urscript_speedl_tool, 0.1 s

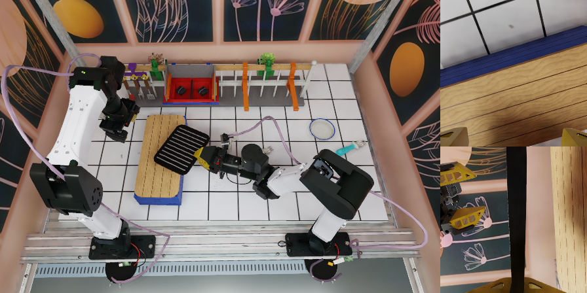R -70 786 402, -95 7 32, 5 100 -8, 5. L -281 730 468, 2 99 12, 30 -12 95, 49. Camera 945, 0 88 48, 100 0 0

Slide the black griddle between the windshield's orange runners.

speedl(in_tool([-0.002, -0.038, -0.040, 0.04, 0.63, 0.01]), a=5) # right
rq_move(255) # right
speedl(in_tool([0.000, 0.000, 0.000, 0.01, 0.02, 0.00]), a=5) # left
rq_move(118) # left
